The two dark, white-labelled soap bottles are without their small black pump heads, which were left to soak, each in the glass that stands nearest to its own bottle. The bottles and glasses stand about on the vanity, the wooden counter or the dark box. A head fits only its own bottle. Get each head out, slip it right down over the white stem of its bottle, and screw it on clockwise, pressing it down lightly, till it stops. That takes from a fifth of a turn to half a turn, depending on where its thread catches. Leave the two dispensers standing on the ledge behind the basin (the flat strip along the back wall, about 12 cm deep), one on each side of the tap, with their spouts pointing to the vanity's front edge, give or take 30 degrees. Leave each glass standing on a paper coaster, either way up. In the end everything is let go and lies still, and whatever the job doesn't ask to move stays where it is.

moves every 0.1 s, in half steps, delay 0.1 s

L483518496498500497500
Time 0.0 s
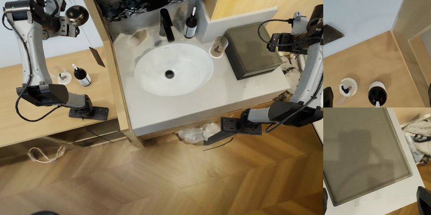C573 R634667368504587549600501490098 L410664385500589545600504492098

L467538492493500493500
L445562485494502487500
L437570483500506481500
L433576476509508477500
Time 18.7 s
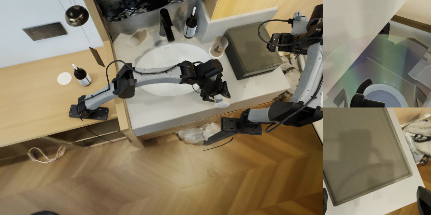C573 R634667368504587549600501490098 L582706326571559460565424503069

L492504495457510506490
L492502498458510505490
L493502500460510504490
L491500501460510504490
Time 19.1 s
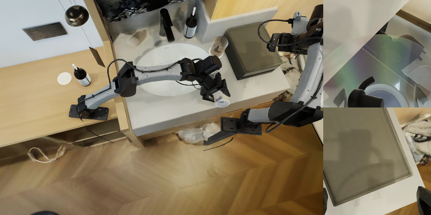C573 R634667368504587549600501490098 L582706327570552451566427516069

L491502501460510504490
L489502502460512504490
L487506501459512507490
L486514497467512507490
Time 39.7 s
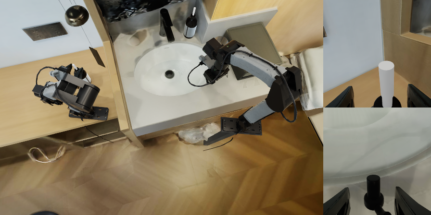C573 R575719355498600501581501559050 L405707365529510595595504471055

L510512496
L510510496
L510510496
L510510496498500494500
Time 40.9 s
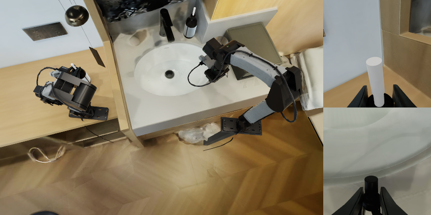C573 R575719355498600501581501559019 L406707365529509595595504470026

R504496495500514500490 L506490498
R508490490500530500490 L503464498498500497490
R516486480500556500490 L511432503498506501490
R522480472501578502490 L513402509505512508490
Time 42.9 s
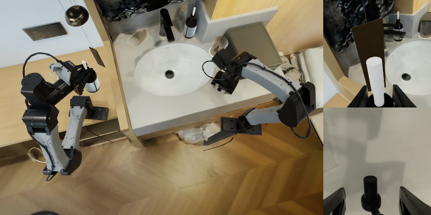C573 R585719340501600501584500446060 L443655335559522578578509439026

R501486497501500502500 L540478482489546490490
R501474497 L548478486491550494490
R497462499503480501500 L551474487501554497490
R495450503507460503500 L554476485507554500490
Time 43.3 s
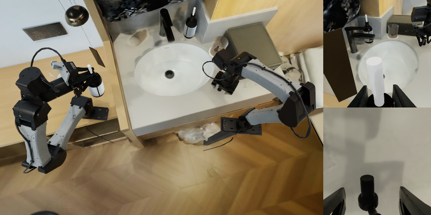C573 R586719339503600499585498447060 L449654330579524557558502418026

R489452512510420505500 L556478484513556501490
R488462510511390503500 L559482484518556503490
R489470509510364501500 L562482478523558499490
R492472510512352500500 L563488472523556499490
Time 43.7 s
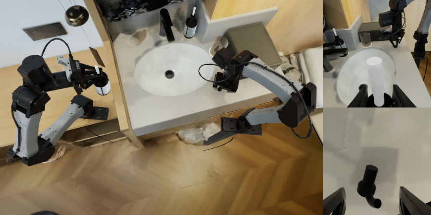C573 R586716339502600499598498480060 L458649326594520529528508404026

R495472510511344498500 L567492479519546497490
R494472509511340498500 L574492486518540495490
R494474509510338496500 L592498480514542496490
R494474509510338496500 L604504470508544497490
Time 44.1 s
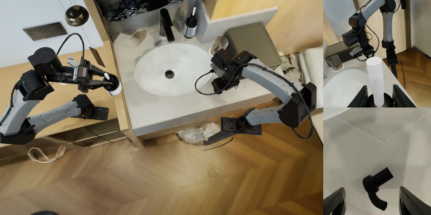C573 R585716341502600500586498552060 L469645317599514495493519402026

R495474510508338495500 L618514461504544500490
R495476508508338495500 L624522457501542502490
R495476508507338493500 L628534455498540504490
R494476506506336494500 L628542452496542505490
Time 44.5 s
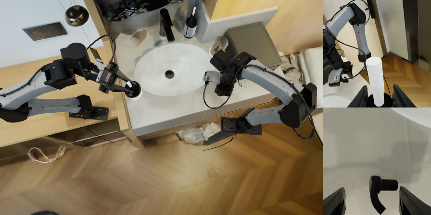C573 R583715341503600501525498597060 L489646310593513467464521409026

R494480506505338492500 L620546462492546503490
R494482506504340491500 L612542472489548502490
R496490505505360492500 L586538493484550501490
R496498505505378492500 L567534509479552501490
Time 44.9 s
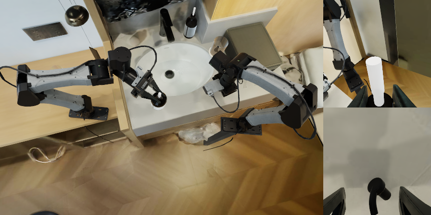C573 R581715341505600502450501587060 L512659305581517444442513419026

R498512504504416495500 L537532517479542501490
R500524500504444495500 L516534518482530502490
R503522498503470498500 L499522506488520503490
R503514498503482498500 L494520502492512505490
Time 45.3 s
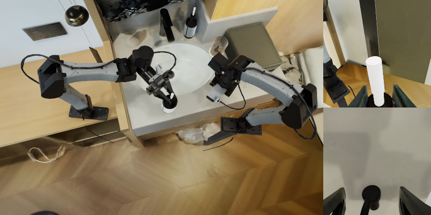C573 R580718340506600504420502559060 L520668308569512428428504431026

R502502499504490500500 L494514502495506503490
R500496500503494501500 L496508505
L497506507
L498506508
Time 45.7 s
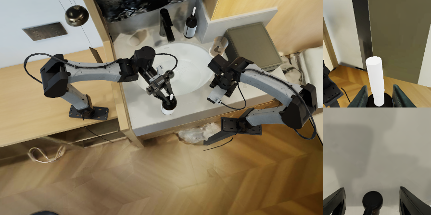C573 R580719340506600504417502556060 L520669307565511425424502435026

L499506510
L499506510
L501506509
L500506507
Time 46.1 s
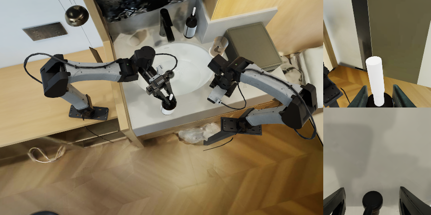C573 R580719340506600504417502555060 L519669308565510424424502435026

L501506509
L501506509
L501506509
L500506507
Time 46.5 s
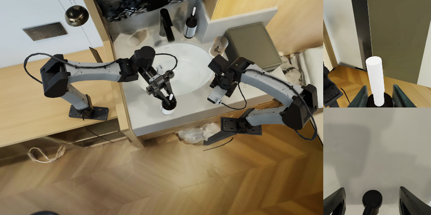C573 R580719340505600505416502555060 L519669308565510424424502435026

L501506509
L500506507
L500506507
L502506506
L502504506
L502504506
L502504506
L502504506
L502504506
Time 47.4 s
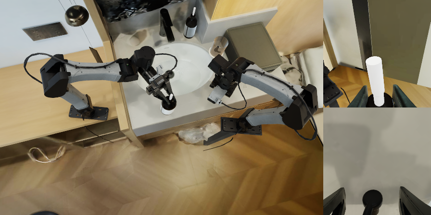C573 R580719340505600505416502555060 L519669308565510425424502435026

L500506504
L500504504
L502502503
L502500503
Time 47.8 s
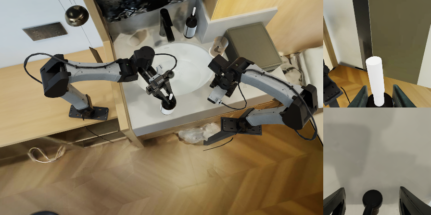C573 R580719340505600505416502555060 L519670308565510425424501435026

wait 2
R500500500500500500460
R500500500500500500460
R500500500500500500460
R500500500500500500479
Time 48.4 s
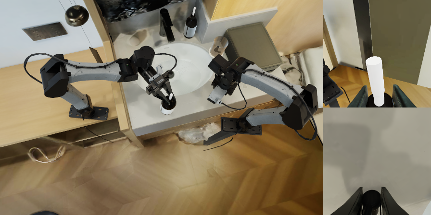C573 R580719340505600505416502555020 L519670308565510425424501434026

R500500500500500500481
R500500500500500500481
R500500500500500500481
R498484501501502502490
R496468500
R470440498503512519490
R440414502505522537490
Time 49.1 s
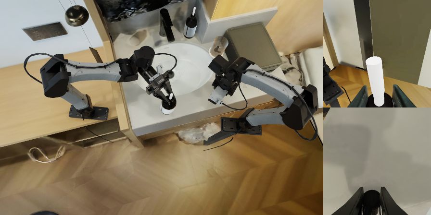C573 R581718339506600504416503555019 L519670309566510425425501434026

R405396496502536563490
R381392483492544578490
R365384469478544589490
R358372462470544595490
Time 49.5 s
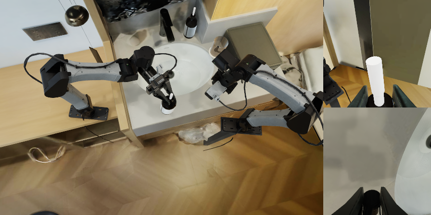C573 R569704339481598509428480566019 L520670309566510425425501434026

R359362452457536593490
R363354444448530590490
R372348439439520583490
R380344434436512578490
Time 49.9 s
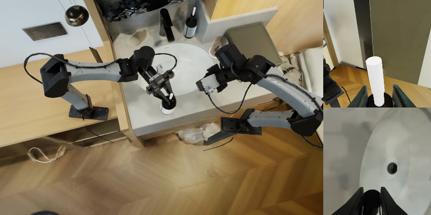C573 R548685335440580505455461580019 L520670309566510425425501434026

R392338426432500571490
R402336423428492566490
R409342420423482558490
R414350417418472549490
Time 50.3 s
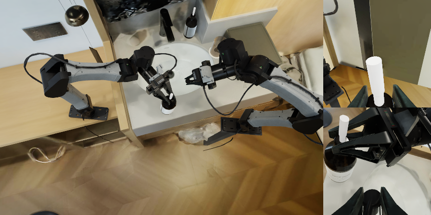C573 R530662327413548489471468590019 L520670309566510425425501434026

R432386422421468533490
R448418429427466520490
R470462448446474508490
R485494465462482500490
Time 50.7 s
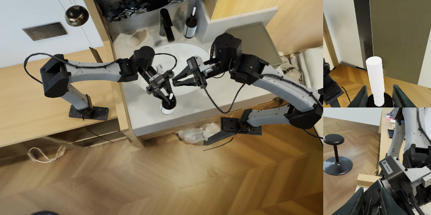C573 R518646318408521467464490593019 L520670309566510425425501434026

R494514480476488496490
R497524488484492493490
R499512491489494497490
R498504494493494500490
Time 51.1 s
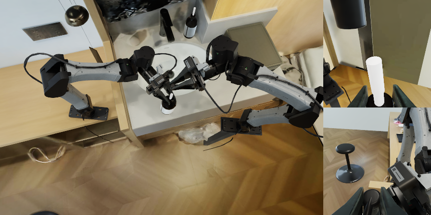C573 R517648315409517461461500592019 L520670309566510425425501434026

R500498493496494500490
R500496493496494500490
R498496494496494500490
R500496496496494500490
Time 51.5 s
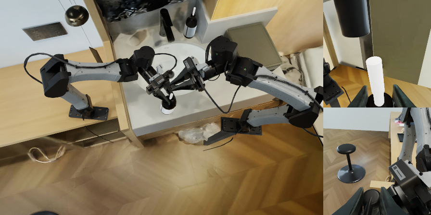C573 R516649315410517461460501592019 L520670309566510425425501434026

R500498496
R500498496
R498498497
R498498497
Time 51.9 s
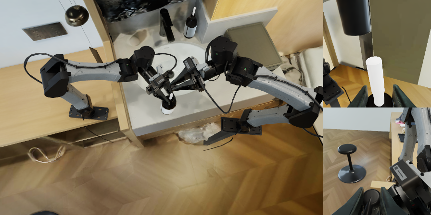C573 R517648315410517460460501592019 L520670309566510425425501434026

R498498497
R498498497
R498498497
hold
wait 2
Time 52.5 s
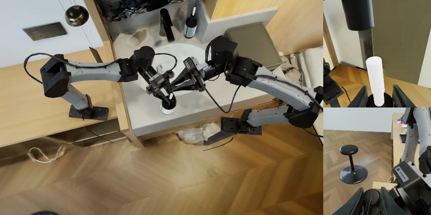C573 R517648314410516459458502591019 L520670309566510425425501434026

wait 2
R501496502
R501496502
R497502507501502502508
R492508510
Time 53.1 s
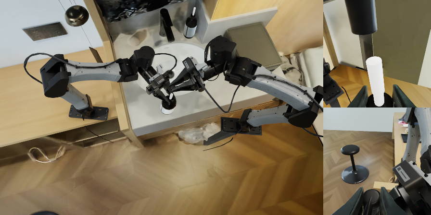C573 R516649314411516458458503591019 L520670309566510425425501434026

R494518509
R494528506
R498532504
R499530503
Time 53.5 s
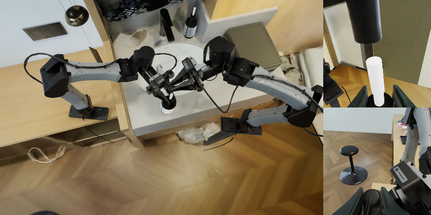C573 R515650315411515458458501591020 L520670309566510425425501434026

R499530503
R501528502
R501526502
R501530502
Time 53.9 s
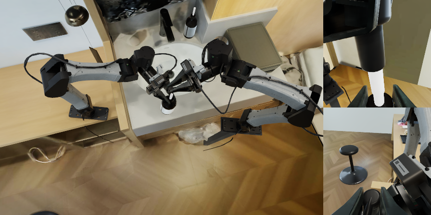C573 R515653315411514458457501590020 L520670309566510425425501434026

R502534503
R500538504497502495500 L497496499
R499540510496502493500 L496494498
R497544514496500490500 L496496498
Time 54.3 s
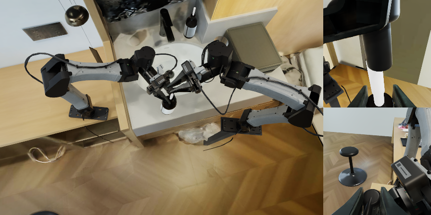C573 R515653314411512457456499590020 L520670309566511426425500434026

R494546513497494488500 L496494498
R493548516497488488500 L496494498
R492546514501482490500 L496492498
R495540510502478492500 L496486498
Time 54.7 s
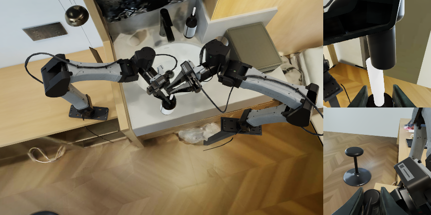C573 R515654314414511451450500587020 L520672309566511426425499433026

R497540507503474493500 L495484496
R498540504503474493500 L495480496501502494490
R499540503504478495500 L495480496501502494490
R503538501505480497500 L495478496503502493490
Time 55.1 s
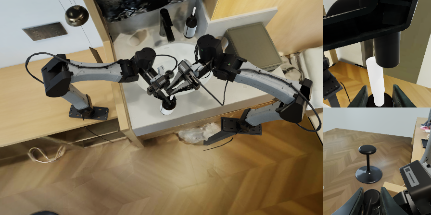C573 R515655313423512438437501578020 L520673309567512426426497433026

R502538503505486497500 L494476494502502492490
R496536509506494498500 L494474494504504491490
R492534514505500497500 L493472493504504491490
R490534518503506493500 L493472493503504489490
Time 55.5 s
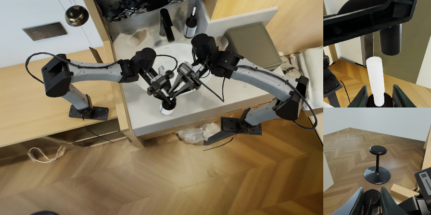C573 R516656311430511430429499571020 L520674309567513427427496432026

R488532519504508491500 L494470494503504489490
R487532520503510489500 L493470493503504489490
R486534523503510489500 L491472494504504491490
R486534523503510489500 L491472494504504491490
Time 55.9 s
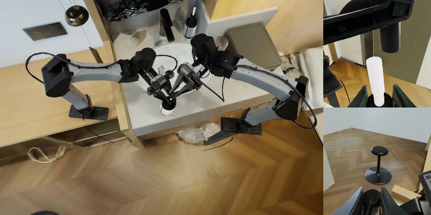C573 R517656310431511428428497569020 L520673309567513427427496432026

R486534523501512490500 L493472493504504491490
R486532523501512490500 L494470494504504488490
R488534522500512488500 L494470494504504488490
R489534521500510488500 L493470493504504488490
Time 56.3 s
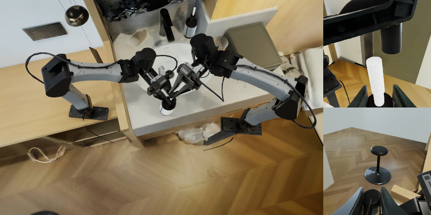C573 R517656310431511428428497569020 L520674309567513427427495432026

R489534521500510488500 L493470493504504488490
R489530521500510488490 L493472493504504488490
R489524521500512488490 L492472495504504488490
R489514521500514488490 L493472493503504489490
R491506523501516487490 L493472493504504491490
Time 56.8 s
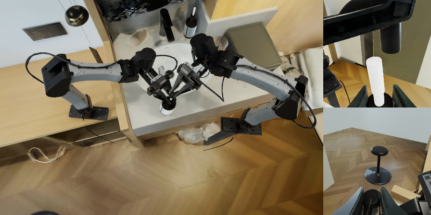C573 R517656310431511428427497569019 L520673309567512427427496432026

R491494523501530487490 L491474494504504491490
R490480525504542491490 L491474494504504491490
R498466520499554491490 L491474494504504491490
R508454516494558494490 L491474494504504491490
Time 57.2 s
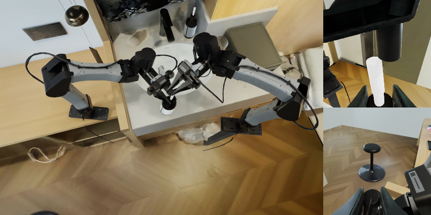C573 R515654313424514437436498577019 L521673309567512427427496432026

R512466511488550496490 L491474494504504491490
R509486514483540499490 L491474494504504491490
R504514514483526496490 L491474494504504491490
R500528512486516492490 L491474494504504491490
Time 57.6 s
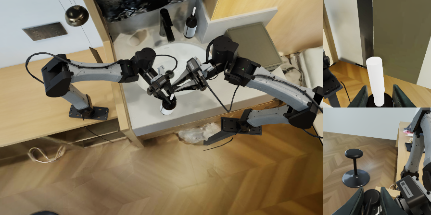C573 R518648314412510453453498588019 L520673309567512427427497432026

R500524507491510494490 L494476494504504491490
R500512504496508498490 L495478496503504493490
R502504503500508500490 L499486498
R504502502500506500490 L499490498
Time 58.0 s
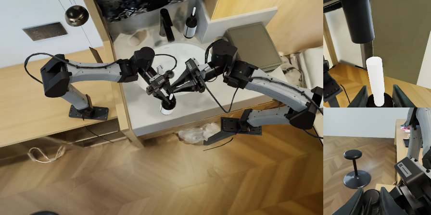C573 R518651315411510455455504589019 L520671309566511426425499434026

R504500502500506500490 L500494500
R506498501 L500494500
R504498500 L500494500
R504498500 L500494500
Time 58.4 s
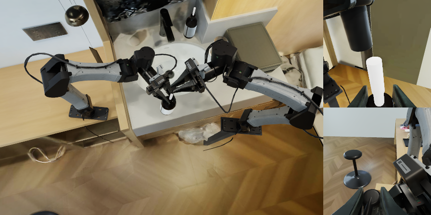C573 R518652315411510456456505590019 L519671309566511425425499434026

R506498501503506501490 L500494500
R506496501503506501490 L500494500
R504496500504506502490 L500494500
R504498500 L500494500
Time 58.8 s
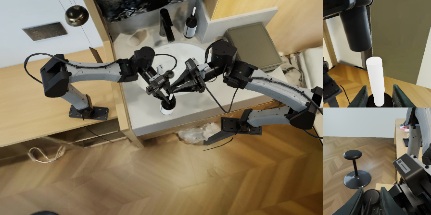C573 R518652315411510456456505590019 L519671309566511425425499434026

R504498500
R503498501
R503498501
R504498500
R504498500
R504498500
R504498500
R504498500
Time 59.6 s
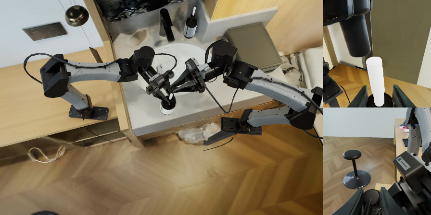C573 R518652315411510456457505590019 L519670309566511425425500434026

R503496501
hold
hold
hold
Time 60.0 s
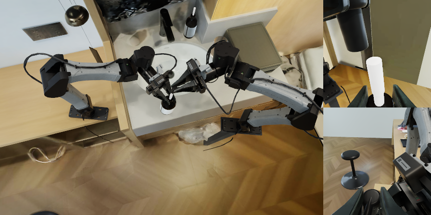C573 R518651315410510458458503591019 L519670309566511425425500434026

hold
hold
R492502495503500493508
R484502489506500487500
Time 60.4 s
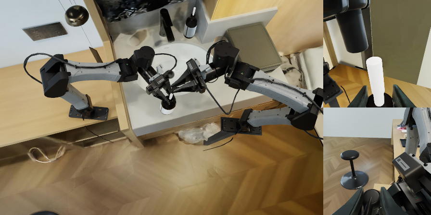C573 R518652315410510458458504591019 L519670309566511425425500434026

R484494493507500493500
R484488505509502499500
R488496510
R490502506
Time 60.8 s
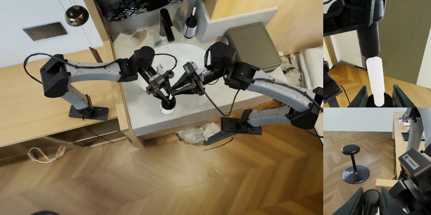C573 R517653313410516458459505591020 L519670309566511425425499434026

R492506505
R492514505
R493522504
R492530503
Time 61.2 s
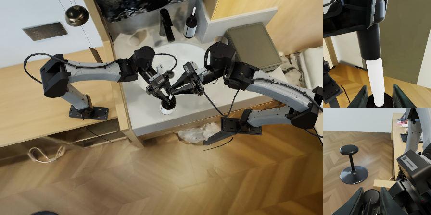C573 R517653313410515459459503591020 L519670309566511425425500434026

R493528504
R495532503
R494536506497498495500
R494538506497496492500
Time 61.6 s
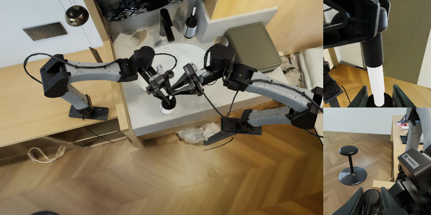C573 R517654313410513459458500591020 L519670309566511425425500434026

R494540506496490490500
R493544507496482490500
R492546503496472490500
R495532503498468494500
